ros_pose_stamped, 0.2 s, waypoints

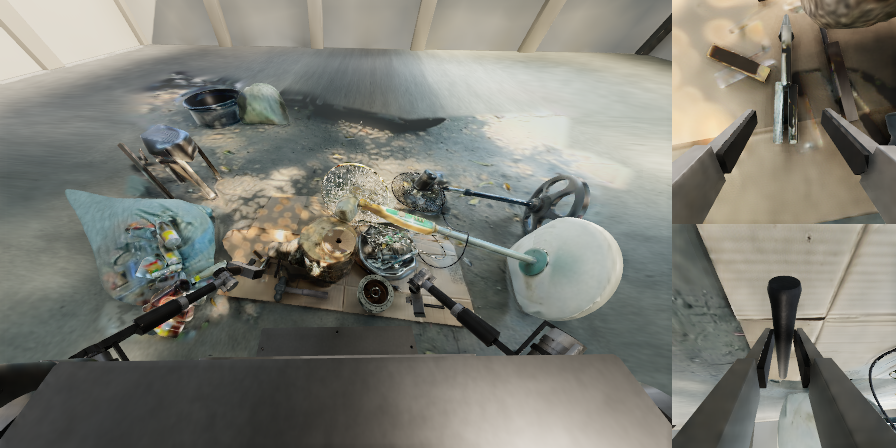R 416 -419 84, 2 -40 -92, 99 -10 6, 16. L 607 434 117, 48 -12 -87, -31 -95 -4, 54. Base. Camera 148 0 1085, 62 0 -78, -1 -100 -1
right_pose: {position: {x: 0.4165, y: -0.4194, z: 0.0843}, orientation: {x: 0.732, y: 0.650, z: -0.128, w: 0.158}}
right_gripper: {position: 0.0159}
left_pose: {position: {x: 0.6074, y: 0.4340, z: 0.1168}, orientation: {x: 0.954, y: -0.154, z: 0.255, w: 0.021}}
left_gripper: {position: 0.0539}
base: {forward: 0.0000, left: 0.0000, turn_left: 0.000}

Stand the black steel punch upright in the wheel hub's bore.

right_pose: {position: {x: 0.4199, y: -0.4040, z: 0.1056}, orientation: {x: 0.739, y: 0.656, z: -0.090, w: 0.124}}
right_gripper: {position: 0.0000}
left_pose: {position: {x: 0.6073, y: 0.4340, z: 0.1167}, orientation: {x: 0.954, y: -0.155, z: 0.255, w: 0.021}}
left_gripper: {position: 0.0543}
